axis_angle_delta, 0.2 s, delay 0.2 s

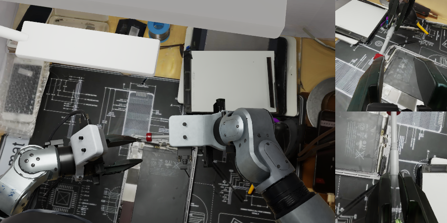R 293 -88 74, 4 45 -89, 97 18 13, 8. L 239 11 97, 37 -86 -34, -90 -43 11, 33. Camera 121 -73 819, 27 5 -96, 19 -98 0

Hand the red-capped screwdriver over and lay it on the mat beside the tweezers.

right position: -1.0 1.4 1.9; rotation: -0.24 -0.38 0.89 13.2; gripper: 0.0
left position: 0.0 0.0 0.0; rotation: -0.71 -0.28 0.65 0.1; gripper: 3.3
